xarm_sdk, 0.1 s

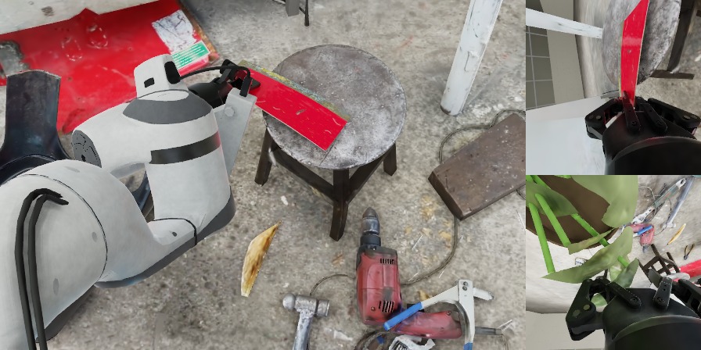R 346 -355 396, 47 3 -88, -1 100 3, 88. L 657 123 284, 75 -40 -52, -49 18 -85, 11. Camera 124 -22 1102, 42 10 -90, 23 -97 0
right.set_servo_cartesian([345.5, -355.3, 396.2, 178.0, 28.0, 179.8])
right.set_gripper_position(850)
left.set_servo_cartesian([656.5, 123.4, 284.5, -121.2, -3.4, -116.1])
left.set_gripper_position(103)

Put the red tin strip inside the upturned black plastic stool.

left.set_servo_cartesian([647.5, 124.3, 310.8, -122.0, -4.4, -116.1])
left.set_gripper_position(2)
